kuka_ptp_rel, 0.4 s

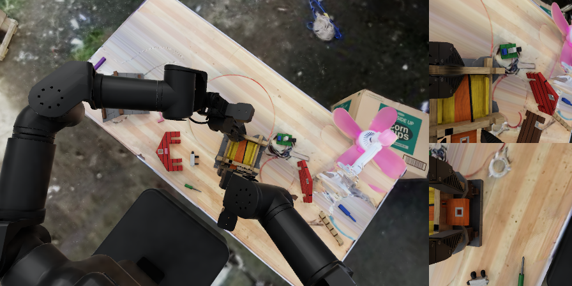R joints -117 -21 133 -103 18 -23 44, 430 -31 100, 24 7 -97, -35 94 -1, 61. L joints -98 33 -109 -84 73 40 -26, 545 33 111, 17 -47 -87, -94 -34 0, 12. Camera 342 -12 985, 14 11 -98, 62 -78 0

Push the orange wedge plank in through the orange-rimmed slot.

R: PTP_REL {A1 -3.53, A2 -1.81, A3 -0.98, A4 -2.64, A5 -2.44, A6 -1.45, A7 1.72}
R: GRIP(62.1)
L: GRIP(0.0)
